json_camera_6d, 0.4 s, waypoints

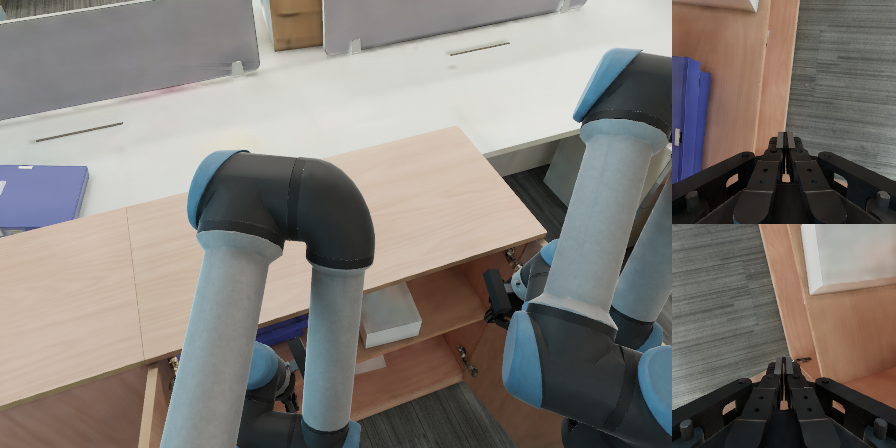R 367 218 1146, -22 55 81, -13 -84 53, 1. L -102 354 1045, 12 44 89, 44 78 -45, 1. Camera 1263, 0 -65 -76
{"right": {"position": [0.367, 0.218, 1.146], "rotation": [-0.967, -0.015, -0.254, -0.127, -0.837, 0.532], "gripper": 0.001}, "left": {"position": [-0.102, 0.354, 1.045], "rotation": [0.889, -0.447, 0.099, 0.441, 0.777, -0.448], "gripper": 0.001}}

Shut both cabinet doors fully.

{"right": {"position": [0.405, 0.176, 1.095], "rotation": [-0.964, -0.100, -0.246, -0.063, -0.815, 0.576], "gripper": 0.000}, "left": {"position": [-0.157, 0.339, 0.972], "rotation": [0.837, -0.536, 0.115, 0.524, 0.721, -0.453], "gripper": 0.000}}
